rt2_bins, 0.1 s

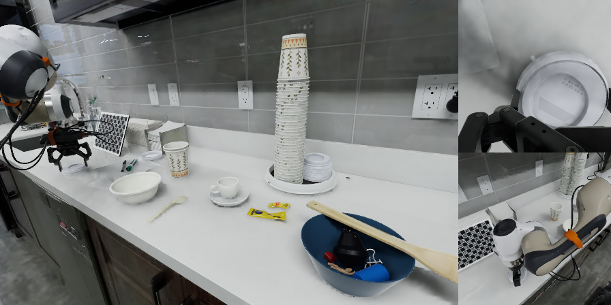R 486 531 10, 0 0 -100, -87 49 0, 88. Camera 146 -567 361, 75 58 -33, 59 -80 -6

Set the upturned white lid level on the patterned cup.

0 128 128 128 128 128 128 0
